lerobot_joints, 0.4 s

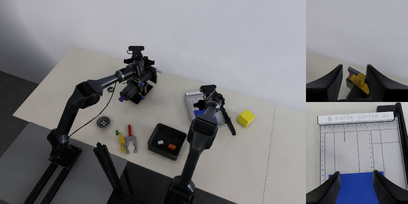R joints -2 123 -89 24 40 -47, 506 -286 90, 41 22 -89, 46 -89 -1, 51. L joints -27 129 -114 59 45 -76, 592 129 225, 84 23 -50, 27 -96 1, 37. Camera -275 -278 1154, 54 21 -82, 36 -93 0
{"right_j1.pos": -1.6, "right_j2.pos": 122.5, "right_j3.pos": -89.5, "right_j4.pos": 23.9, "right_j5.pos": 39.8, "right_j6.pos": -46.9, "right_grip.pos": 51, "left_j1.pos": -26.7, "left_j2.pos": 128.9, "left_j3.pos": -113.6, "left_j4.pos": 59.0, "left_j5.pos": 44.8, "left_j6.pos": -75.7, "left_grip.pos": 37}

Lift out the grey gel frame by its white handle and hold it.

{"right_j1.pos": -1.6, "right_j2.pos": 122.5, "right_j3.pos": -89.5, "right_j4.pos": 23.9, "right_j5.pos": 39.8, "right_j6.pos": -46.9, "right_grip.pos": 50, "left_j1.pos": -30.3, "left_j2.pos": 123.8, "left_j3.pos": -111.7, "left_j4.pos": 38.3, "left_j5.pos": 36.0, "left_j6.pos": -84.5, "left_grip.pos": 36}
